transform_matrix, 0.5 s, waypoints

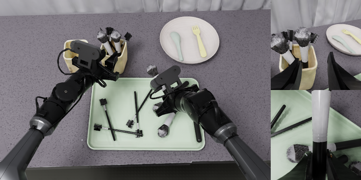R 399 -96 84, 49 22 -84, 55 -83 10, 17. L 492 91 170, 83 -43 -35, -43 -90 7, 40. Camera 8 -2 857, 47 1 -88, 1 -100 -1
right matrix: 0.678 0.547 0.492 0.399 0.509 -0.831 0.223 -0.096 0.531 0.099 -0.842 0.084; gripper: 0.017
left matrix: 0.347 -0.435 0.831 0.492 -0.097 -0.898 -0.429 0.091 0.933 0.068 -0.354 0.170; gripper: 0.040

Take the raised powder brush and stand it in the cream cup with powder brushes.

right matrix: 0.274 0.553 0.787 0.408 0.167 -0.833 0.528 -0.016 0.947 -0.013 -0.320 0.161; gripper: 0.000
left matrix: 0.356 -0.604 0.713 0.412 0.048 -0.750 -0.659 0.055 0.933 0.269 -0.238 0.224; gripper: 0.046
